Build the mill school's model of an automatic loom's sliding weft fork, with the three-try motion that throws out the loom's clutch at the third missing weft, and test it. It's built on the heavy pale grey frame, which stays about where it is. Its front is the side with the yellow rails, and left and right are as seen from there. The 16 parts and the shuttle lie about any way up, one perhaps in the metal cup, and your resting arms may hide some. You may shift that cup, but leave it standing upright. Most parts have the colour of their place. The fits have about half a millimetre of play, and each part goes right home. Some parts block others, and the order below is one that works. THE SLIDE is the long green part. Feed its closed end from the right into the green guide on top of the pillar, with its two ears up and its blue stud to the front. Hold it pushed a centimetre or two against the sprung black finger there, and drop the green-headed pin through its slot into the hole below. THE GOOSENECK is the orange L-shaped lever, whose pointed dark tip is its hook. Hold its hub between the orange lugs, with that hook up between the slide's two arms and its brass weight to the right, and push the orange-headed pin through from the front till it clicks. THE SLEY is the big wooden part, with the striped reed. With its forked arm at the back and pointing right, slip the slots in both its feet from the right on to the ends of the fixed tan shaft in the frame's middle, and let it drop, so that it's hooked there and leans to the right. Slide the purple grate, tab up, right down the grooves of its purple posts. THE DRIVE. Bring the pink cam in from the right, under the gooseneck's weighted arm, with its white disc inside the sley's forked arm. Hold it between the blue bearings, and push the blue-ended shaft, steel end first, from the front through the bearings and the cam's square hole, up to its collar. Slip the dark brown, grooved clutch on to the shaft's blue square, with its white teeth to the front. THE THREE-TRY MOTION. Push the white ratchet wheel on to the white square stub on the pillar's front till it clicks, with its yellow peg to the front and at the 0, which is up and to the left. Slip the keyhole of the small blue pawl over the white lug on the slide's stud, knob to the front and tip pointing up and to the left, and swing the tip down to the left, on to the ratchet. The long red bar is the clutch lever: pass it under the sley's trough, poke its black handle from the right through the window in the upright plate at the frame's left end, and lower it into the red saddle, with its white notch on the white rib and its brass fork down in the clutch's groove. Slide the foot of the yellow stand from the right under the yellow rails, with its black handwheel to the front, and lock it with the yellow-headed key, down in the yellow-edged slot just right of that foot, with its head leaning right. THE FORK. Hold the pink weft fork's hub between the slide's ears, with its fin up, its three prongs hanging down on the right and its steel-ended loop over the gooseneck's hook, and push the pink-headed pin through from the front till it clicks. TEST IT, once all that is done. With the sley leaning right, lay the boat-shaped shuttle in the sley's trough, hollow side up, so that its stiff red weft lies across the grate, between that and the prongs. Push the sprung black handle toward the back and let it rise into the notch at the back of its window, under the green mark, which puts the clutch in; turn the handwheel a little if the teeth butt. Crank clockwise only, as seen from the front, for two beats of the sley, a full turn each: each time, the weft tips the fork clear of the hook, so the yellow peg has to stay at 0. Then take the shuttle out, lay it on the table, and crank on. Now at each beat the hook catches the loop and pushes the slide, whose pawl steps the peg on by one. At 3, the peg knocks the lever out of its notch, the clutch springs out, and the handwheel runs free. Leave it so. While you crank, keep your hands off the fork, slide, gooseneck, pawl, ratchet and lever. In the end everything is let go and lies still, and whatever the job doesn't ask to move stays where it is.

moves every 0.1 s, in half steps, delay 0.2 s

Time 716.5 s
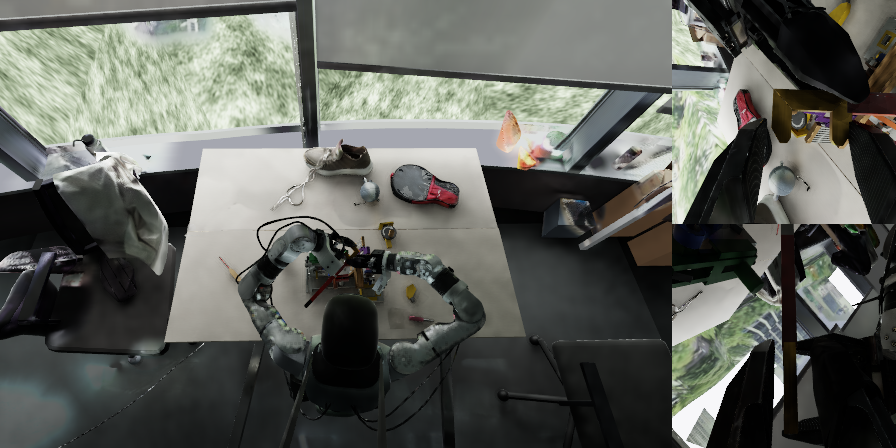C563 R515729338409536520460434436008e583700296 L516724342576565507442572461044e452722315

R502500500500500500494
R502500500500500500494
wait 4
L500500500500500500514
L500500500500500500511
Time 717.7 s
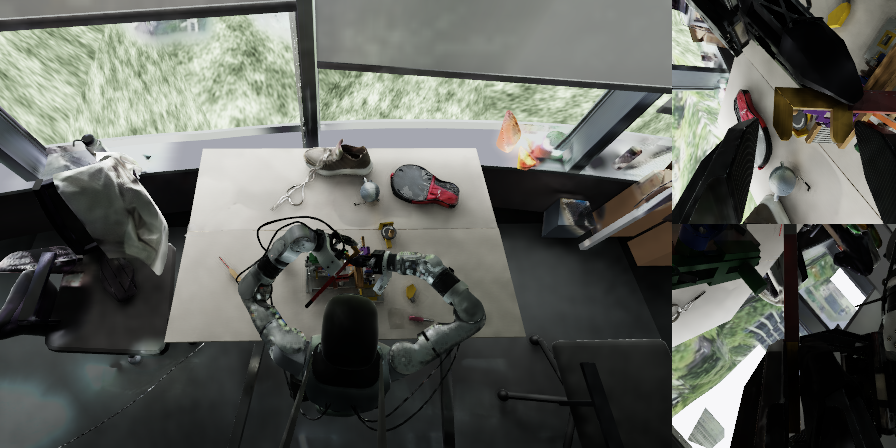C563 R515730338409537520459435436008e583700296 L516724342576565507442572461053e452721314

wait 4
R504504500492504499494 L490492499
R508510497484510499494 L482484498
R515520493472516499494 L463474495500498498500
R521524490466520499494 L453468490498498496500
R523528484462522497494 L441486495495484490500e450484454
R522528482462522499494 L438508500491472485500e440492437
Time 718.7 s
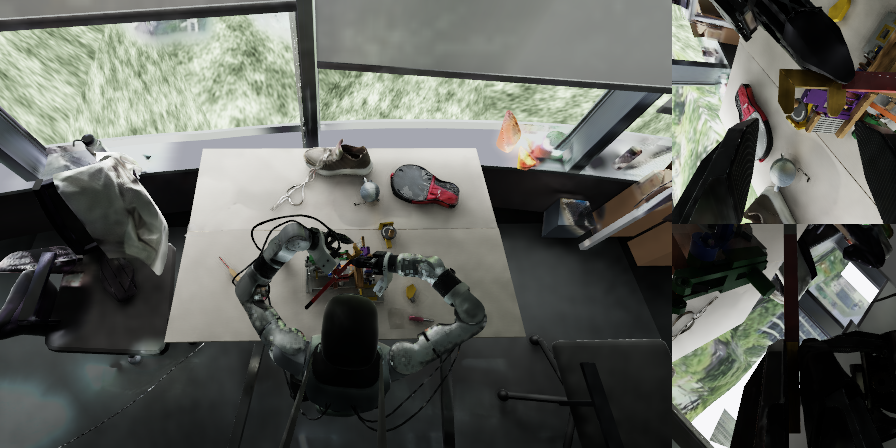C563 R517732338411540523454428449008e584700295 L511720342576564510444573461053e448720311

R520528480460522500494 L440524501488466483500
R520528480460522500494 L450524501490468481500
R522530480460522498494 L450518505492466481500
R522528478460522500494 L448518505494464480500
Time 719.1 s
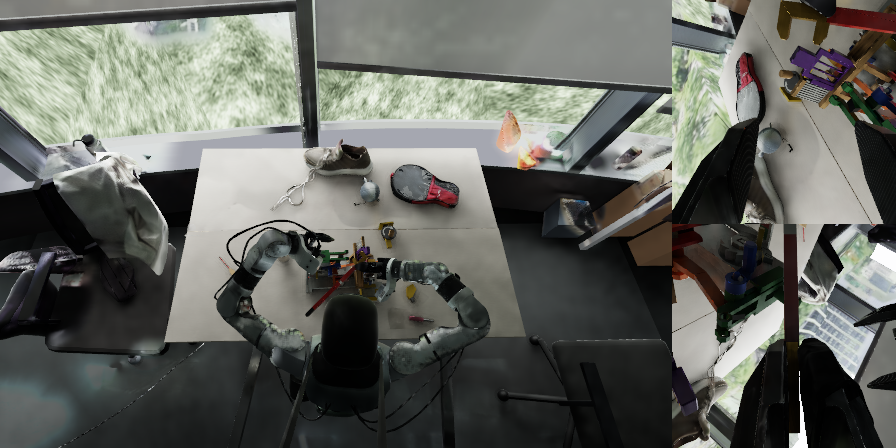C563 R521736335416547526447419474007e586700292 L498723344577559523460574446053e439718300

R522528478460520500494 L450516507494464480500
R522528476460520500494 L452514506496466480500
R522528476460520500494 L457510508496466478500
R522528476460522500494 L455510508496466478500
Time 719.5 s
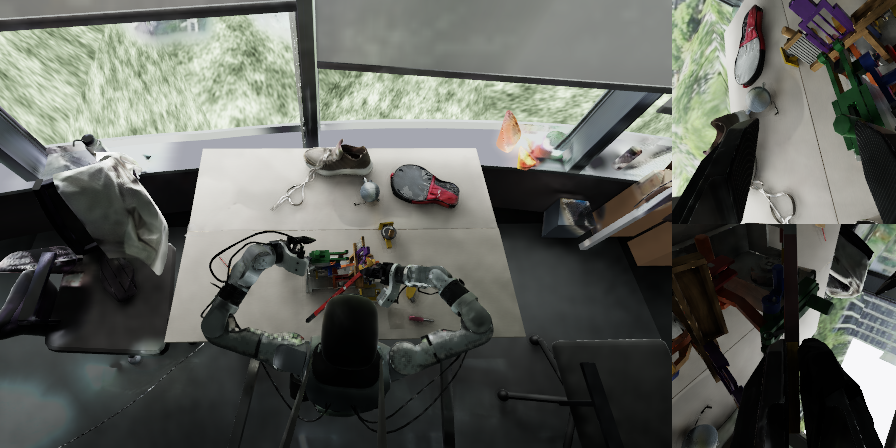C563 R526741333420554526444417500008e587701289 L487730346574554539482573434053e435712288

R522528474458522500494 L459502512500466476500e485542463
R522528476458522500494 L451506515499462472500e464616461
R522528476460522500494 L438564508477456472500e457654464
R522528474460522500494 L414620504456450482500e464648463
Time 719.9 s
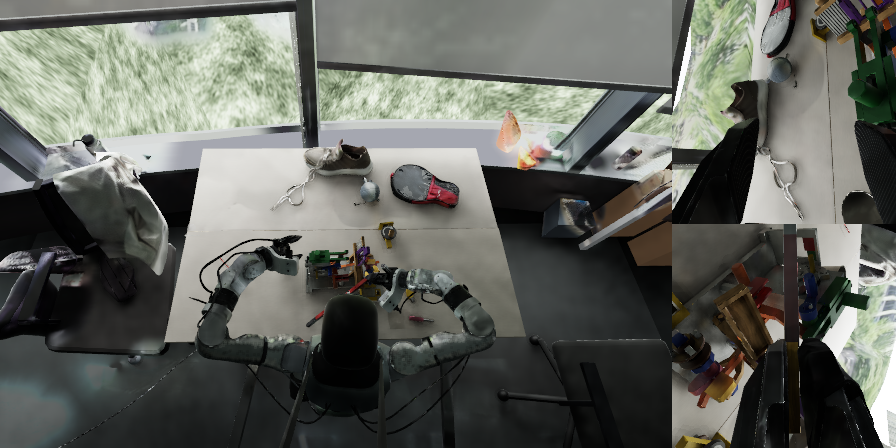C563 R530746330425561525445421527008e588701286 L482721348573537557504581442053e436703280

R522528474460522500494 L414622502456448480500e470646463
R520530474458522500494 L419628497456450480500e475640466
R522530474458522500494 L437638496454458478500e482610480
R522530474458522500494e507514487 L445620493459464486500e484566483
